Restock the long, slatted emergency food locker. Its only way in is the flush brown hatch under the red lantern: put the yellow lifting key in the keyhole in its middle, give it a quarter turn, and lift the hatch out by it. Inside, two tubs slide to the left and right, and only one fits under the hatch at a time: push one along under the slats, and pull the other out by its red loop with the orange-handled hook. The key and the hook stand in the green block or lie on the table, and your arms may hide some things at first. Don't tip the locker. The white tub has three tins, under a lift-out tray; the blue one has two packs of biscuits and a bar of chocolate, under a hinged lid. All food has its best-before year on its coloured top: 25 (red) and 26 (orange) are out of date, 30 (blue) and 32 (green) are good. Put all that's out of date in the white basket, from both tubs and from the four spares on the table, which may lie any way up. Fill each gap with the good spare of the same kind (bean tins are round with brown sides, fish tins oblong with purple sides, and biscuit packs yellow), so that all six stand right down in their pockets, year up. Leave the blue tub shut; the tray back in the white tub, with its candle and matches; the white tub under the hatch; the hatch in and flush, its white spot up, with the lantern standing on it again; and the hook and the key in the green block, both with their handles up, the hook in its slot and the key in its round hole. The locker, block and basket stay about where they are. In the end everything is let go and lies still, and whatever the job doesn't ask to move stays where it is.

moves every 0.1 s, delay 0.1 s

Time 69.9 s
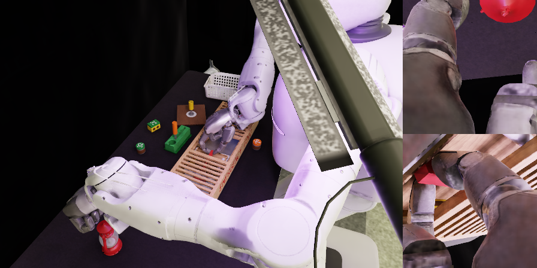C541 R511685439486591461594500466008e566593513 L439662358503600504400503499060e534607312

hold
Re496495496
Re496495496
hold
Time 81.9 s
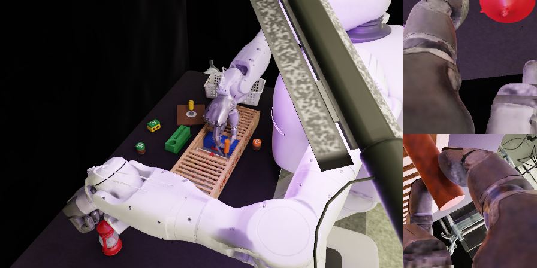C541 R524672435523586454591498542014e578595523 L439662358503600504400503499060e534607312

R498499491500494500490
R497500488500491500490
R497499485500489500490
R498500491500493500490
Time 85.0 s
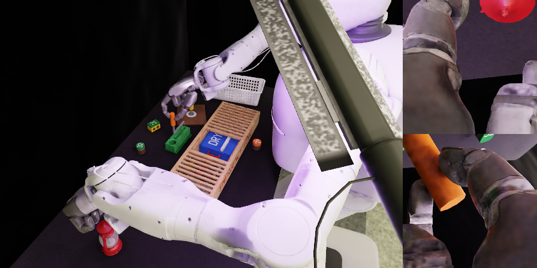C541 R477663463473585455585500448014e576600520 L439662358503600504400503499060e534607312

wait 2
R500502500499499500490e500502500
R500507500e501504499
R500508500499499501490e500505499
R500504499e500502500
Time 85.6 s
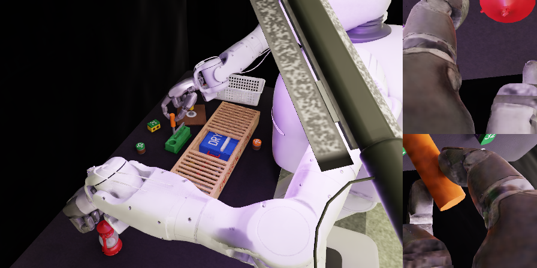C541 R477665463474585454586499449014e576601520 L439662358503600504400503499060e534607312

hold
hold
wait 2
R500503500e500501499
R500509500e499505498
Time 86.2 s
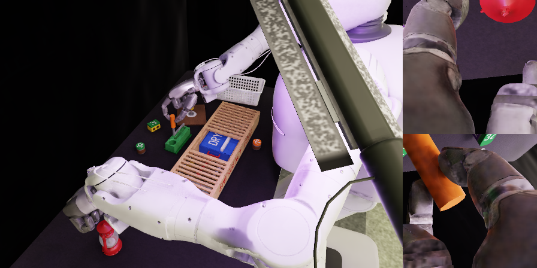C541 R477666462473585454586500449014e576602520 L439662358503600504400503499060e534607312

R500511500e499506498
R500506499e499503499
hold
hold
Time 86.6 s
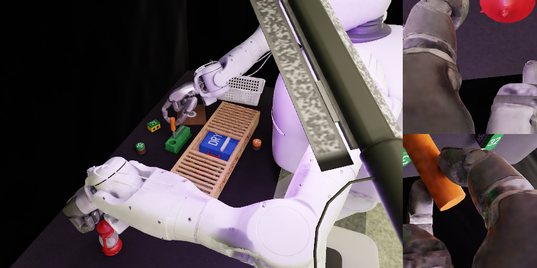C541 R477669462473585454586499449014e576603519 L439662358503600504400503499060e534607312

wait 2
R501500502
R502500503
R502500503
R502500503
R501500504
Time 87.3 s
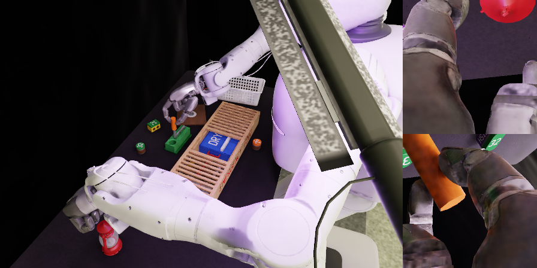C541 R478669463473585454586499449014e577603520 L439662358503600504400503499060e534607312

R501500502
R501501502
R501502502e498494500
R501503503e498494500
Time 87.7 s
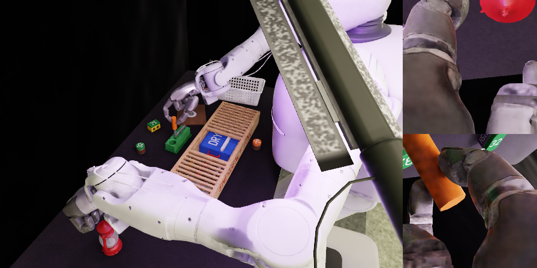C541 R478669464473585454586499449014e577602520 L439662358503600504400503499060e534607312

R501502502
R501502501
R500503501
R500504500
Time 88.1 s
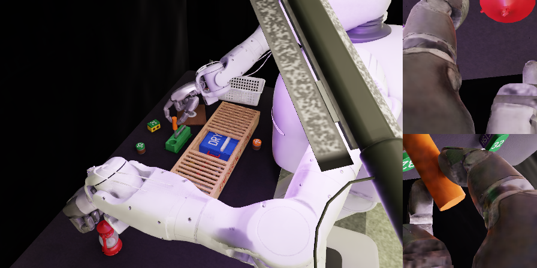C541 R478670465473585454586500449014e577602520 L439662358503600504400503499060e534607312

R500504499
R500504500
R500503500
R500502500e496495499
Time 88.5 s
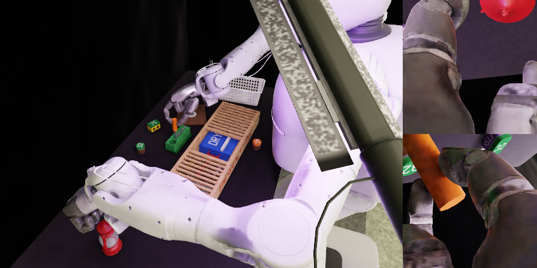C541 R478671465473585454586499449014e576602520 L439662358503600504400503499060e534607312

R500503500e496495498
R500503500
R500504499
R500504499
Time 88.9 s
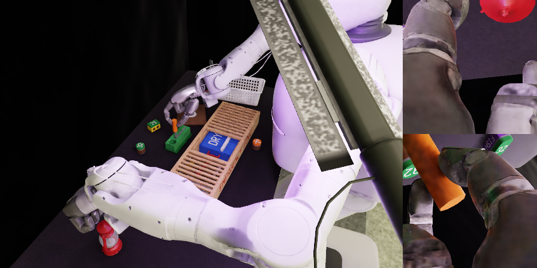C541 R478673465473585454586500449014e575601519 L439662358503600504400503499060e534607312

R500503500
R500503500
R500504500
R500504499
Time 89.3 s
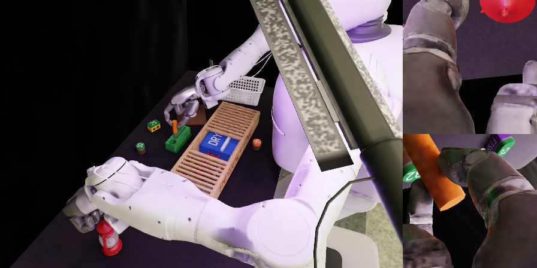C541 R478674465473585454586500449014e575602519 L439662358503600504400503499060e534607312

R500503499
Re497496499
Re497496499
R500500500
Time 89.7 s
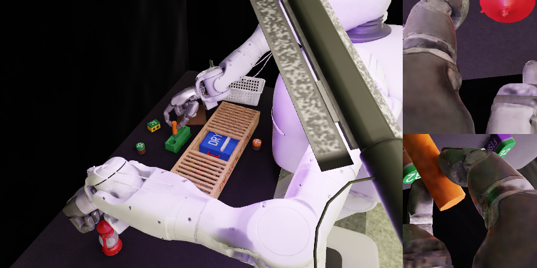C541 R478675464473584454586500449014e574602518 L439662358503600504400503499060e534607312

hold
hold
hold
R500500500500500500514
R500500500500500500514
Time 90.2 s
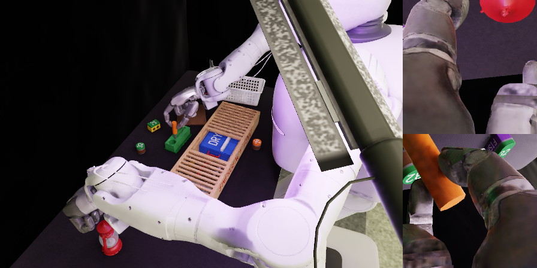C541 R478675464473585454586500449014e574601518 L439662358503600504400503499060e534607312

R500500500500500500511
hold
hold
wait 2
R500484500
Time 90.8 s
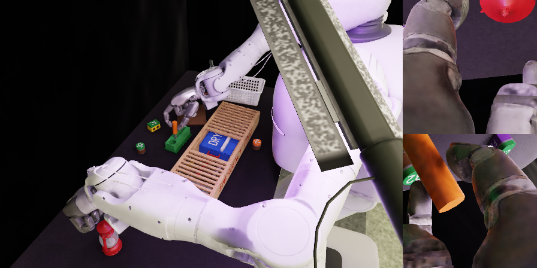C541 R478675464473585454586500449022e575600519 L439662358503600504400503499060e534607312

R500468500
R499466501
R500471501
R500484501
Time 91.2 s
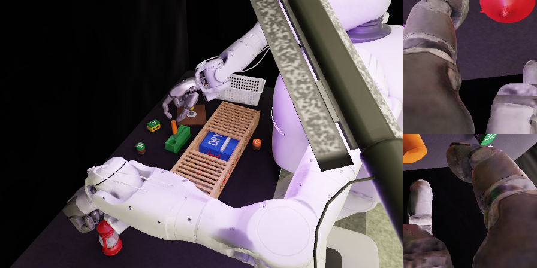C541 R478662464473585454586500449022e576596521 L439662358503600504400503499060e534607312

R500495501
hold
hold
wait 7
L500485500500500500487
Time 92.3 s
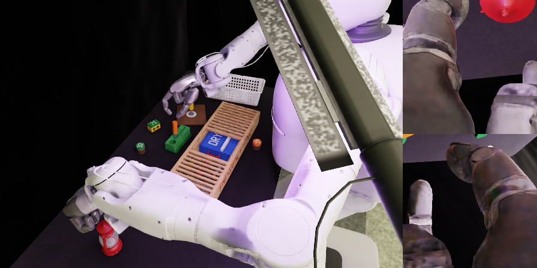C541 R478661464473585454586500449022e576594521 L439662358503600504400503499060e533606312

L500470500500500500487
L498459500500500500478
L499455500500500500485
L499461500500500501484
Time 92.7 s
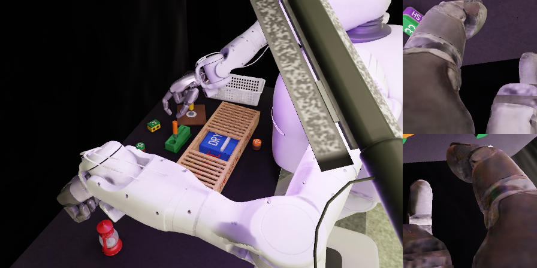C541 R478661464473585454586500449022e576594521 L439647358504600504400504499031e533603311

L499470500500500501492
L500485500
L500496500
hold
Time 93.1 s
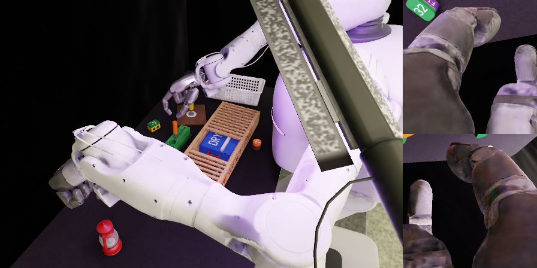C541 R478661464473585454586500449022e576594521 L439640358503600504400503499021e532601311

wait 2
L503508510500502499500e498504503
L513530539499508499500e496512507
L531554577500515500500e493521513
L557568608504522500500e493529518
